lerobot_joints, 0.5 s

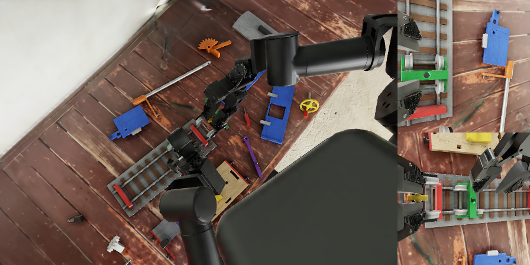R joints -11 -61 40 -116 -9 34 46, 329 -191 127, 7 49 -87, 99 -15 -1, 14. L joints 4 1 -35 -110 41 60 55, 333 -36 102, 51 -8 -85, -16 -99 -1, 44. Camera 180 48 953, 18 -20 -96, -75 -66 0
{"right_j1.pos": -11.0, "right_j2.pos": -60.6, "right_j3.pos": 39.8, "right_j4.pos": -116.2, "right_j5.pos": -8.7, "right_j6.pos": 34.0, "right_j7.pos": 46.4, "right_grip.pos": 17, "left_j1.pos": 4.1, "left_j2.pos": 1.4, "left_j3.pos": -35.5, "left_j4.pos": -110.5, "left_j5.pos": 41.1, "left_j6.pos": 59.6, "left_j7.pos": 55.1, "left_grip.pos": 53}

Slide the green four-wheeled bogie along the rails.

{"right_j1.pos": -10.0, "right_j2.pos": -62.0, "right_j3.pos": 39.0, "right_j4.pos": -114.4, "right_j5.pos": -9.1, "right_j6.pos": 30.8, "right_j7.pos": 45.9, "right_grip.pos": 0, "left_j1.pos": 1.0, "left_j2.pos": 2.1, "left_j3.pos": -38.9, "left_j4.pos": -106.6, "left_j5.pos": 46.5, "left_j6.pos": 55.6, "left_j7.pos": 59.2, "left_grip.pos": 53}
